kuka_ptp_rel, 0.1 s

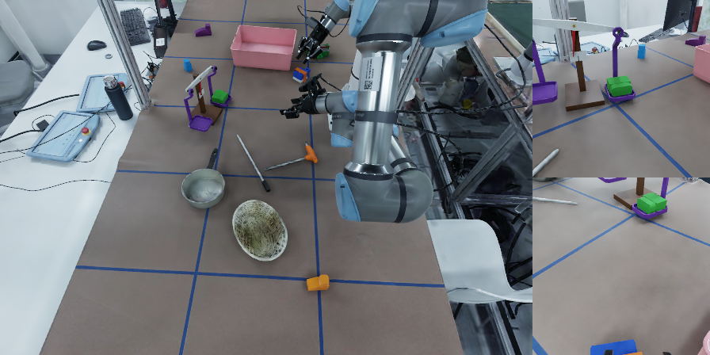R joints -6 -105 115 -26 49 44, 248 -268 99, 56 43 -70, 61 -79 1, 45. L joints -1 -98 -108 -153 -45 -37, 322 141 147, 71 -47 -52, -56 -83 0, 78. Camera 366 1136 1015, 2 -59 -81, -100 -4 0

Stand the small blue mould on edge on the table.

R: PTP_REL {A1 -1.72, A2 -0.95, A3 -0.95, A4 2.60, A5 -0.66, A6 -1.48}
R: GRIP(45.9)
L: GRIP(77.6)
